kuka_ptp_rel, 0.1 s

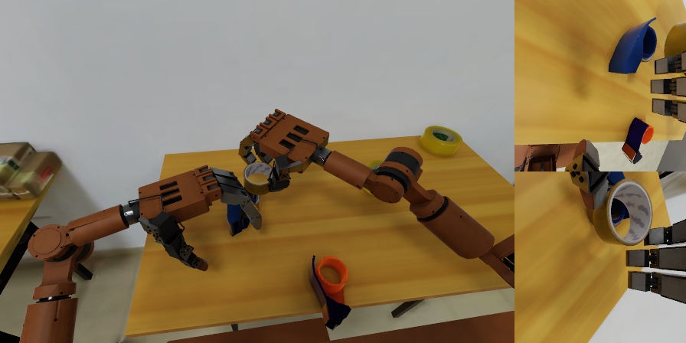R joints 144 -60 -136 -96 46 24 2, 553 -106 131, -4 -4 -100, -99 16 4, 61, tips -128 -44 139, -184 -132 121, -135 -144 131, -111 -169 118. L joints -92 -91 -91 109 -84 -74 -124, 369 59 116, -35 -3 -94, 84 -46 -30, 115, tips -132 40 142, -207 171 112, -182 201 111, -153 225 96. Torso joints 456. Base. Head -8 45. Camera 85 -8 632, 70 -9 -71, -13 -99 0

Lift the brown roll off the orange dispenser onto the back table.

R: PTP_REL {A1 -3.65, A2 -5.05, A3 5.13, A4 0.35, A5 -9.15, A6 3.35, A7 1.28}
R: GRIP(59.4)
L: PTP_REL {A1 -2.64, A2 1.78, A3 -0.78, A4 -1.33, A5 -0.91, A6 -1.23, A7 1.91}
L: GRIP(113.8)
SET_base({forward 0.1, left 0.3, turn_left -0.02})
